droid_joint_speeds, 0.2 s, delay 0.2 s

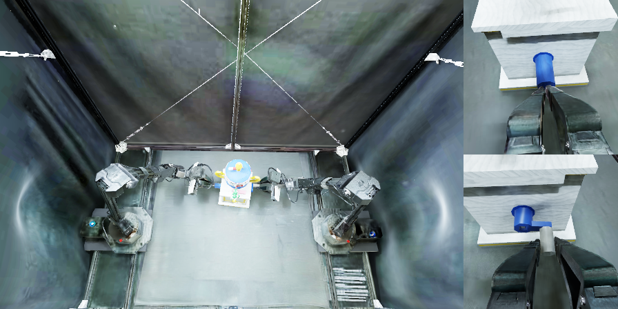R joints -48 10 54 -54 -43 24, 205 -118 60, 13 86 -49, 99 -14 2, 14. L joints 51 13 42 -97 47 140, 206 101 69, -11 -86 -50, -99 13 0, 0. Camera -230 48 1236, 46 -3 -89, 0 -100 3

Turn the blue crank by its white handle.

[0.06, 0.06, 0.04, 0.15, -0.05, -0.14, 1.00, 0.00, 0.00, 0.00, 0.00, 0.00, 0.00, 1.00]
